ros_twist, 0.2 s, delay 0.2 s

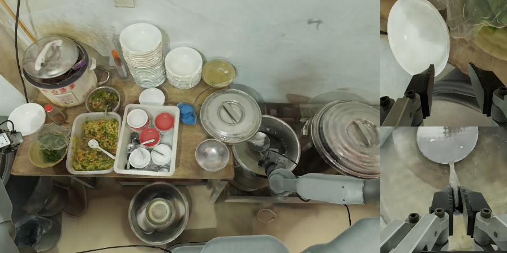R 450 -275 -38, 53 -11 -84, -21 -98 0, 12. L 510 792 151, 51 20 -84, -78 -31 -55, 34. Camera 103 88 1095, 42 -1 -91, -3 -100 0

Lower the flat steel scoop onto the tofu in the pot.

right_twist: {linear: {x: 0.003, y: 0.004, z: -0.010}, angular: {x: 0.00, y: 0.00, z: 0.00}}
right_gripper: {position: 0.000}
left_twist: {linear: {x: 0.000, y: 0.000, z: 0.000}, angular: {x: 0.00, y: 0.00, z: 0.00}}
left_gripper: {position: 0.034}
